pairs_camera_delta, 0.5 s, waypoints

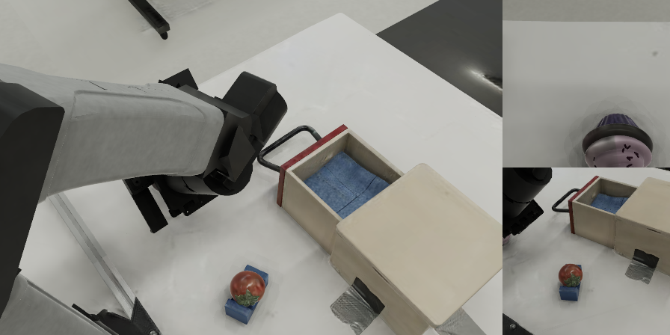R -101 41 637, -50 2 86, 75 -49 45, 74. Camera 585, 0 -59 -81

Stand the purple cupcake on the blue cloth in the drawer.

position x=-14 y=-27 z=+50 rotation rx=+13.5 ry=-3.9 rz=+5.9
